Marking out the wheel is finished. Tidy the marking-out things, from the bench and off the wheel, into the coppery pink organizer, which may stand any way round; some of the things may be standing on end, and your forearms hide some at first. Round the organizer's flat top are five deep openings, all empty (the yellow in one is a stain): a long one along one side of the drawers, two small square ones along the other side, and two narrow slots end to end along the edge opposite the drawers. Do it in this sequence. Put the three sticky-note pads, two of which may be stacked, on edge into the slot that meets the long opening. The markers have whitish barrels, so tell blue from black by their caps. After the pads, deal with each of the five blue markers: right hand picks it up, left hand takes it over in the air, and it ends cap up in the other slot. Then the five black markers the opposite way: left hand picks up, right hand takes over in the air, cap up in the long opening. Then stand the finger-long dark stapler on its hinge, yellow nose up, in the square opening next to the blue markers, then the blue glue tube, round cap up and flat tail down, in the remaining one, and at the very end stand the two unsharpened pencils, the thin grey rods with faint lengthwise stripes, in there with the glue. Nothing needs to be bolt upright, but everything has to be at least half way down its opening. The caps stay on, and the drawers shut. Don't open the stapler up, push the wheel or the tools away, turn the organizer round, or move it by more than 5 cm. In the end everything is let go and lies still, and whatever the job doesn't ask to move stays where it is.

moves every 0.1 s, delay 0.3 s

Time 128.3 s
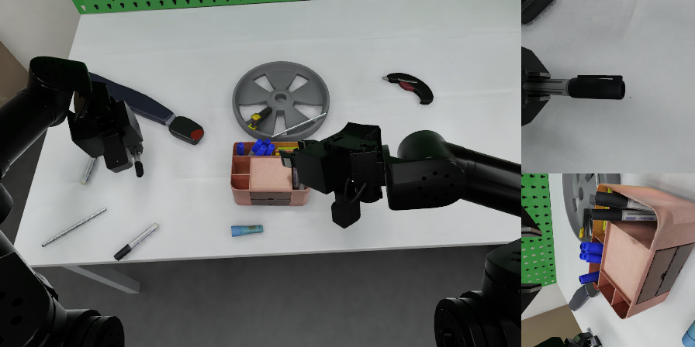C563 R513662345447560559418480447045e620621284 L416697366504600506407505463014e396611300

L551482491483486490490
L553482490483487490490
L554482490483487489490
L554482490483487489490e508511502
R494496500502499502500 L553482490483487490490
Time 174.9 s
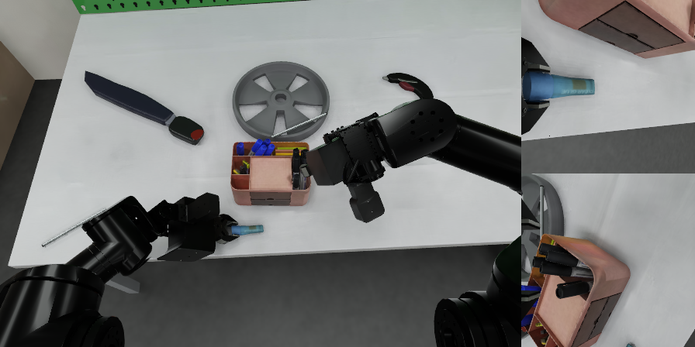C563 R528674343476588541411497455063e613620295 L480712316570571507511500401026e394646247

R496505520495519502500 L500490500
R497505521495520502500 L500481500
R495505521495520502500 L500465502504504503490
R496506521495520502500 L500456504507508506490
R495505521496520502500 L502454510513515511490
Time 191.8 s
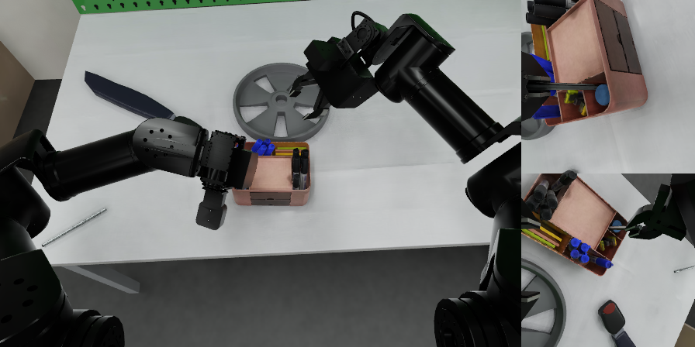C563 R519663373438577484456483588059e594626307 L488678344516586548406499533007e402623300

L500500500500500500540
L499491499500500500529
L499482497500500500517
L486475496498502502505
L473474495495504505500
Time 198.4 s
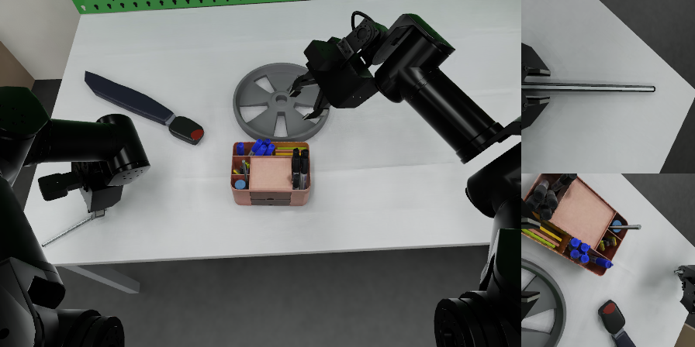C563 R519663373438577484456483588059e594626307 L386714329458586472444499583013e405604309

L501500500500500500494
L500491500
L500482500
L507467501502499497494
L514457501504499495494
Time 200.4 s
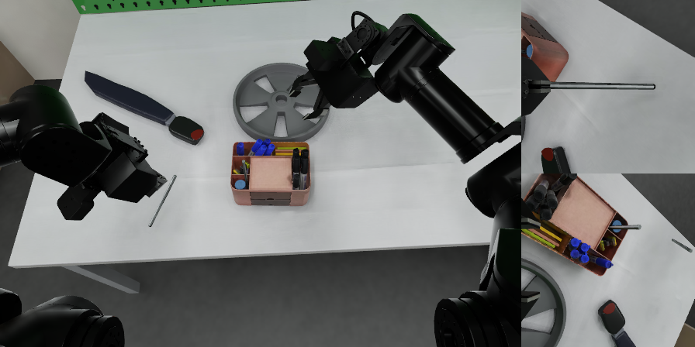C563 R519663373438577484456483588059e594626307 L447668330529592526438497579000e378585278

L500500500500500500500
L500500500500500500500
L506493507504498497500
L510495498502500497500
hold
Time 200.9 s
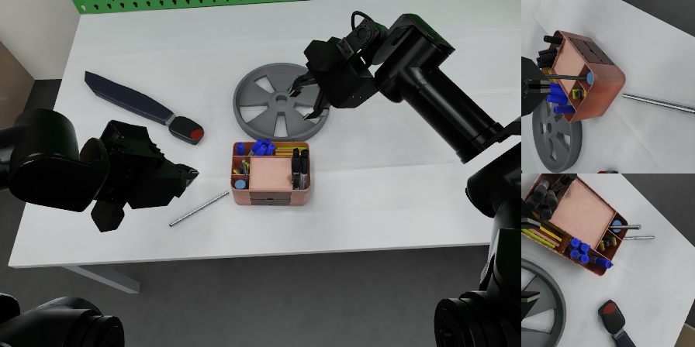C563 R519663373438577484456483588059e594626307 L463660330546580540437497578000e376587274

hold
hold
L498502499497496498540
L496504499495492496540
L491509499491483493540
L489512498487477491540
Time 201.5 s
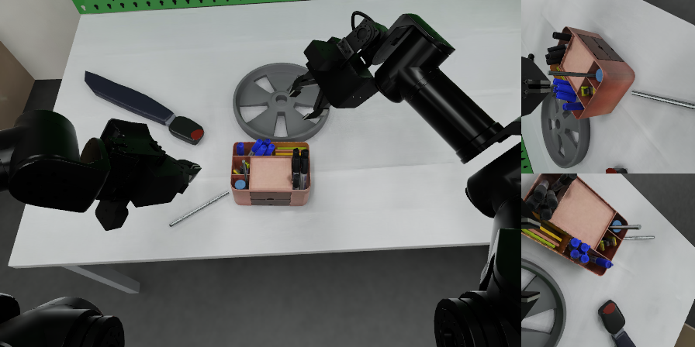C563 R519663373438577484456483588059e594626307 L465659331547577542436498576004e376588273

L486516497485473490535
L485516497484471489523
L485517495483470488509
L484517495483470488500
L484518494483470489500
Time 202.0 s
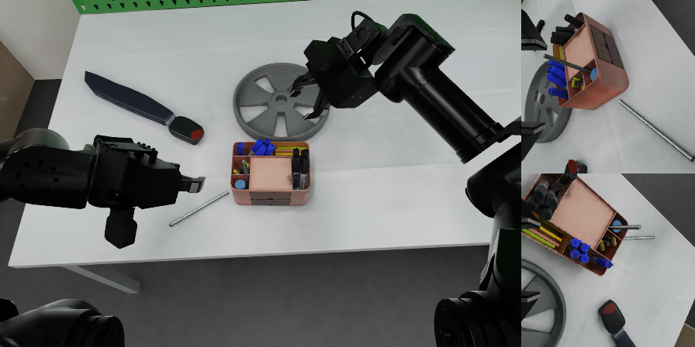C563 R519663373438577484456483588059e594626307 L462663330544579543415522548069e374591268

L485518495483470489500
L486518494483471488500
L485518494483471488500
L484517494483471489500
L485517494483470489500
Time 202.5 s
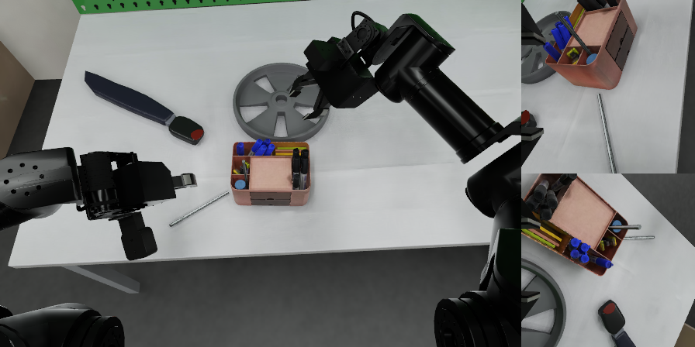C563 R519663373438577484456483588059e594626307 L455670327539582541413547489074e372597259

L486517493483470489500
L487516493483471488500
L487516493484471488500
L486516494484471489500
L487516493483472489500e500497497
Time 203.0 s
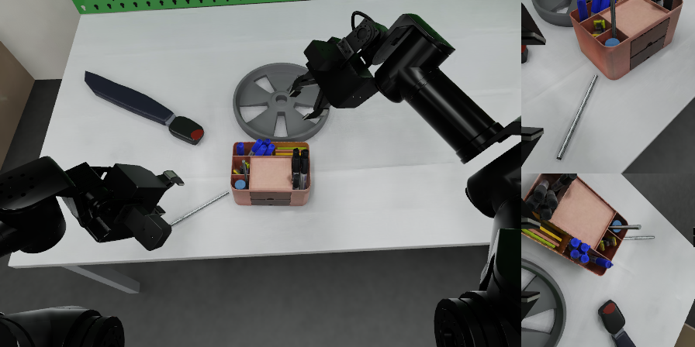C563 R519663373438577484456483588059e594626307 L449677325537585536445552434074e372599252

L487514495484472489500e500496499
L485516495484471490500
L485516495483471489500
L485515496484471489500
L484515498485471490500
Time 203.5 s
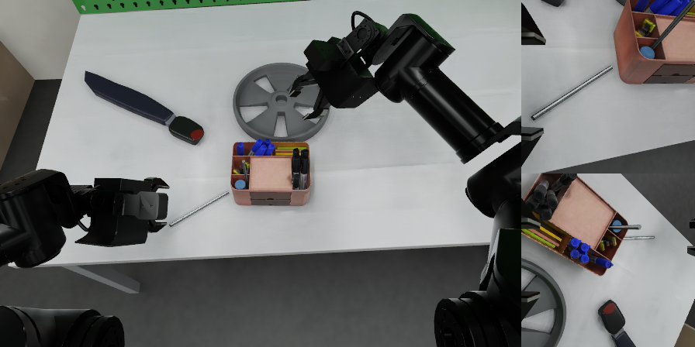C563 R519663373438577484456483588059e594626307 L443685322539587531499534406074e371599249

L487515499487476492500
L490516500489480493500
L496517502494490496500
L500518503
L502512501
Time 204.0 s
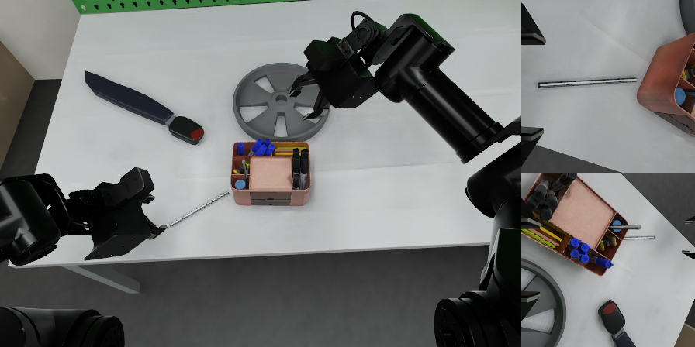C563 R519663373438577484456483588059e594626307 L438692320542587526548503412074e372599249

L500506498
hold
hold
hold
L501506502500500500460
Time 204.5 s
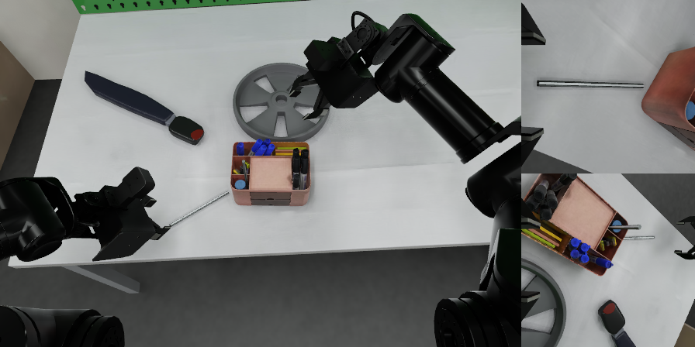C563 R519663373438577484456483588059e594626307 L438697321543587526552499415074e372599254

L504511505500500500460
L508522507500502501466
L511530509500503501485
L510531506499502500495
L508528502
L504521500
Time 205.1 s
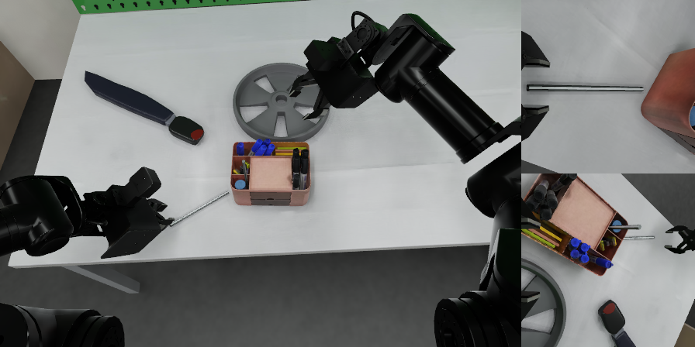C563 R519663373438577484456483588059e594626307 L440703324543586527552501414034e373600261

L503515499
L501507500
L500503499
hold
hold
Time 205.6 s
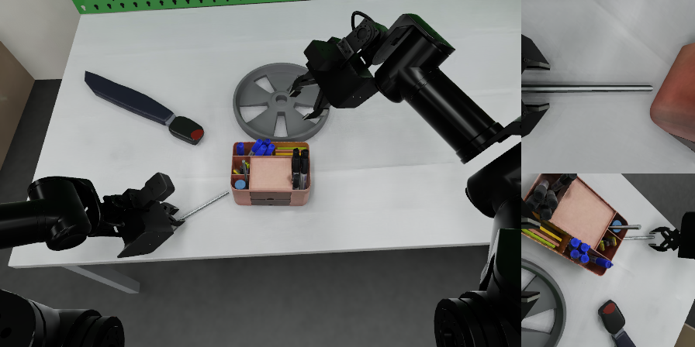C563 R519663373438577484456483588059e594626307 L443713325543586525551500414031e377603273

L500501500
L500502500
L500503500
L500504500
L500504500
L500504500
L500504500
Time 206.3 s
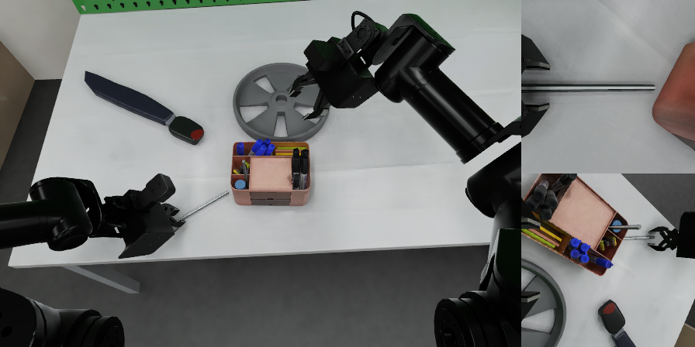C563 R519663373438577484456483588059e594626307 L443714325543586525551500414031e377603274

L500504499
L500500500
L500500500500500500500
hold
hold
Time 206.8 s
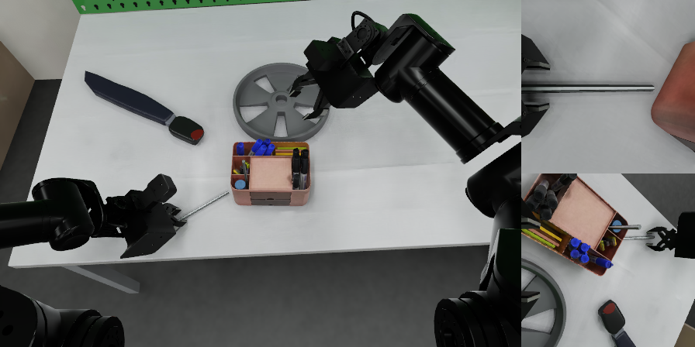C563 R519663373438577484456483588059e594626307 L444714326544586526551500414031e378604275

L499499500
L499497500
L500497500
L501498501
hold
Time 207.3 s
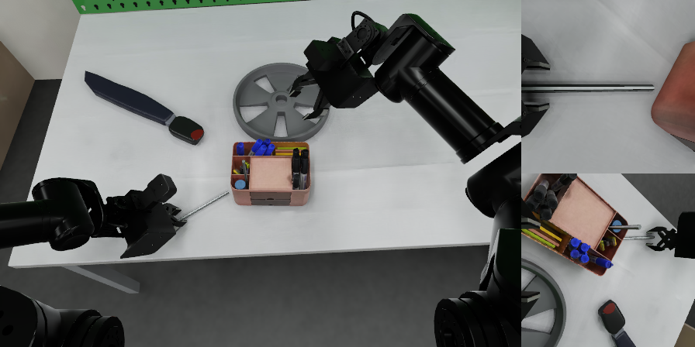C563 R519663373438577484456483588059e594626307 L443714326544586526551500414031e377604275

hold
hold
L501499501500500500469
L501499500500500500469
L501499500500500500481
L501499500500500500494
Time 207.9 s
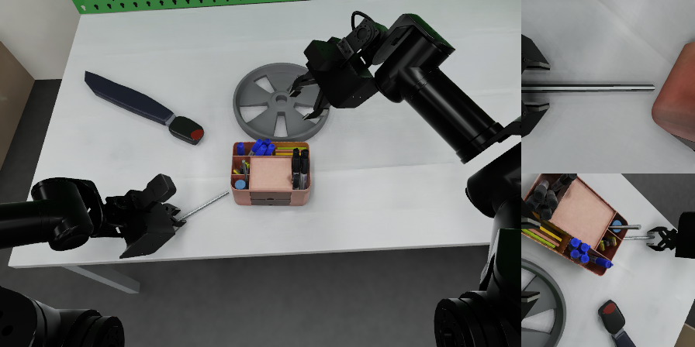C563 R519663373438577484456483588059e594626307 L444714326544586526551500414025e377604275

L500499501500500500494
L500500500500500500494
L500500500
hold
L496491498
L492482496
L485463494
L481449492502501500494
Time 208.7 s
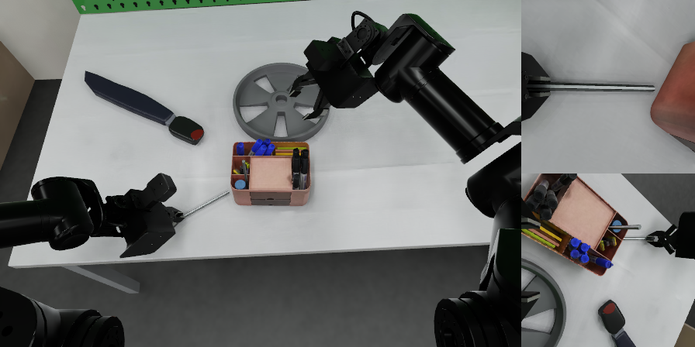C563 R519663373438577484456483588059e594626307 L443713326544586525550500414007e377603273

L492442499510507503494
L505441505516514506494
L517447505519519508494
L519455506520520509494
L521461503519522510494
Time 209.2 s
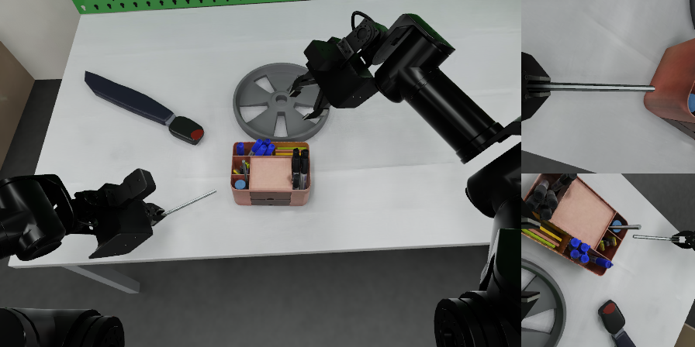C563 R519663373438577484456483588059e594626307 L438694322542587527542507410007e372599253

L521463502520523511494
L522466500520523510494
L522469500520523510494
L521472500520524511494e499492501
L521473500520524512494e499492503
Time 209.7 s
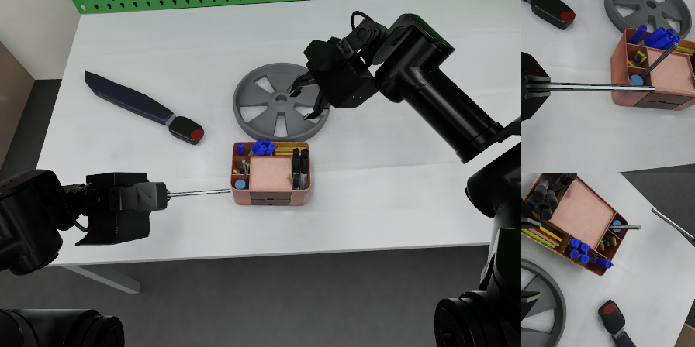C563 R519663373438577484456483588059e594626307 L446673325539582542501545411007e372599243

L521477499520525512494
L522478500520525512494
L522480501520525512494
L523480501521525512494
L522482502522525512494
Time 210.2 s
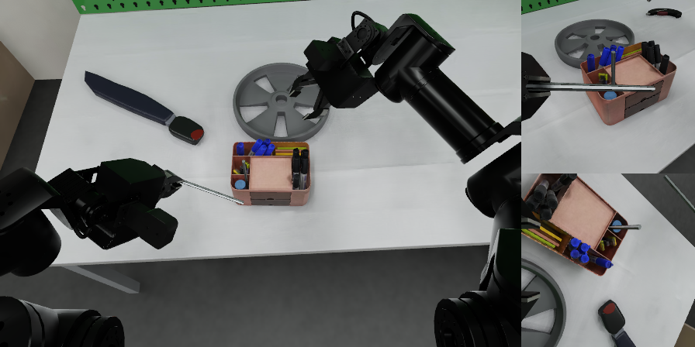C563 R519663373438577484456483588059e594626307 L458657326543572555450569448007e371597244

L522483503522525512494
L521486504522525513494
L521487504522525513494
L522489504522526513494
L522491504523526513494
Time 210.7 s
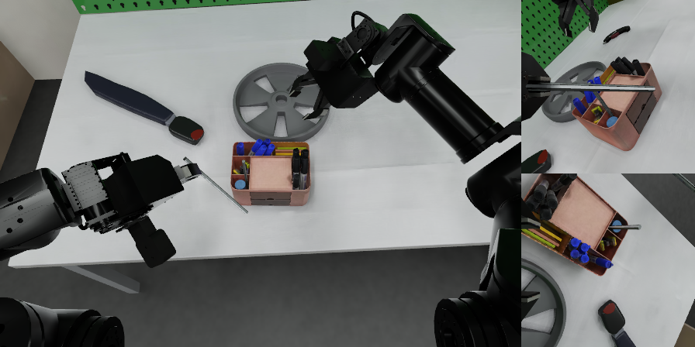C563 R519663373438577484456483588059e594626307 L468649327553562558425566499007e371596250

L522495504523526513494
L523497503522526513494
L523502503522526513494
L522505503522526513494
L517513509517520510494
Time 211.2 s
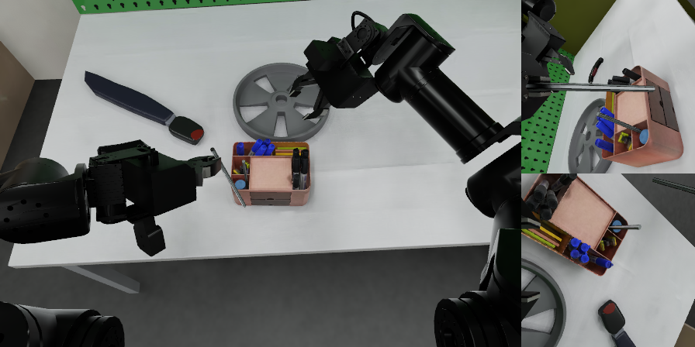C563 R519663373438577484456483588059e594626307 L479645328566553554426535557007e373595262

L512519516512514507494
L504520518505507504494e508511517
L500515518e505510511
L499508512
L499504504
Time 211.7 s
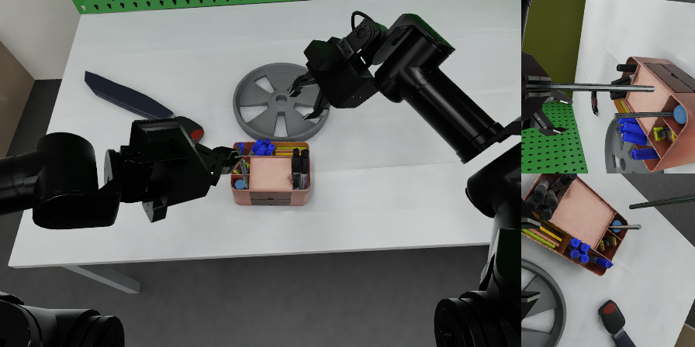C563 R519663373438577484456483588059e594626307 L488650334575550544449499586007e377596275

hold
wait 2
L499504500
L499507501500500501494
L499507500
L499507500
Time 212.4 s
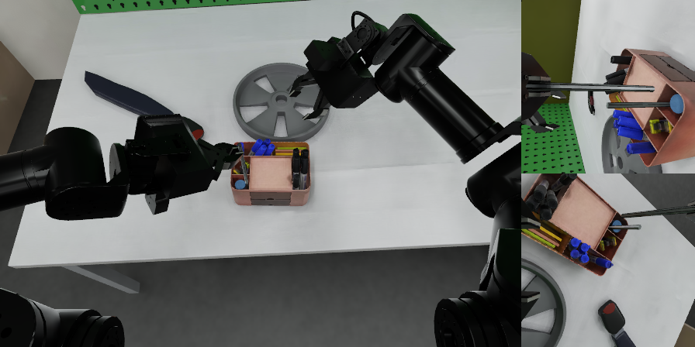C563 R519663373438577484456483588059e594626307 L488652337574550544449500586007e378598278

L499508500500501501494
L499507499
L500507499
L500508499
L500508499
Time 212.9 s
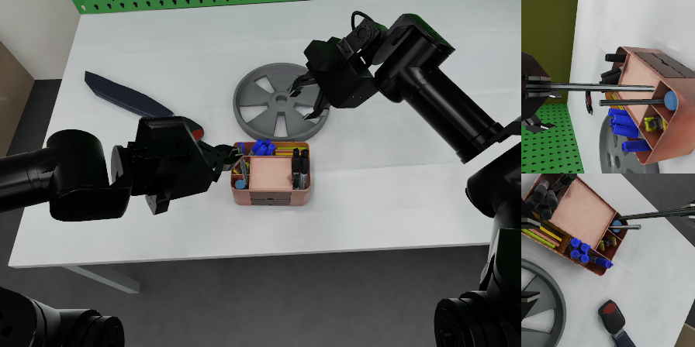C563 R519663373438577484456483588059e594626307 L487655337574551544450499587007e378599278

L500508499
L500508500
L499507500
L499508499
L500508499
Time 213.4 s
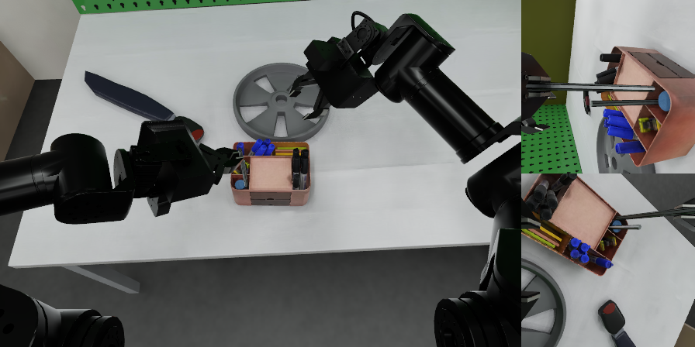C563 R519663373438577484456483588059e594626307 L487657337574551544450499587007e378600278

L500508499
L500507499
L500508500
L500507500
L500508499
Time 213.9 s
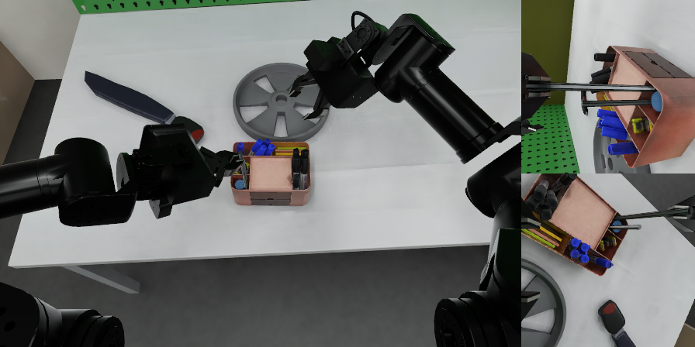C563 R519663373438577484456483588059e594626307 L487660337574551544450499587007e379601279

L500508499
L500508499
L499505500
L499502500
hold
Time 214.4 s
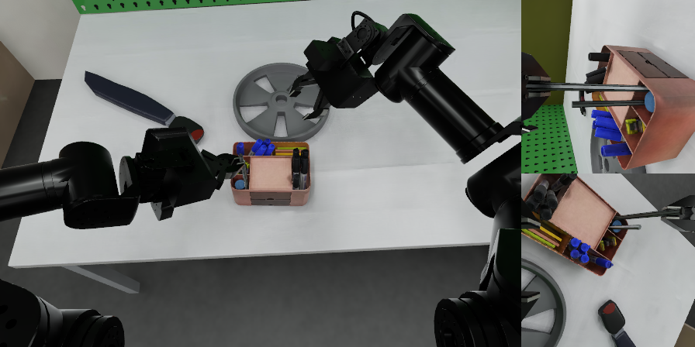C563 R519663373438577484456483588059e594626307 L487663337574551543450499587007e379602279

hold
L500506499
L500511499
L500522499
L500530499
L499532498
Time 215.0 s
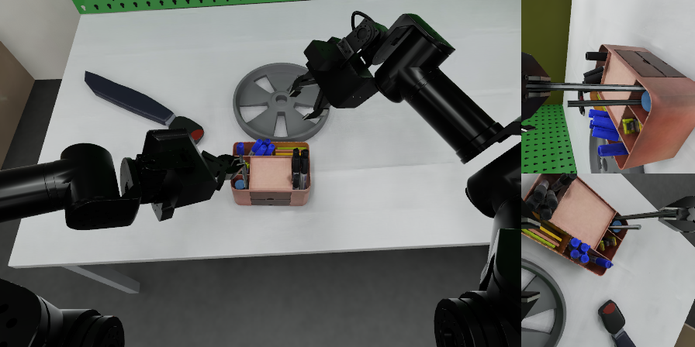C563 R519663373438577484456483588059e594626307 L487665337574551544450499587007e379603279

L499529497
L500521498
L500515498
L500507499
L500503500
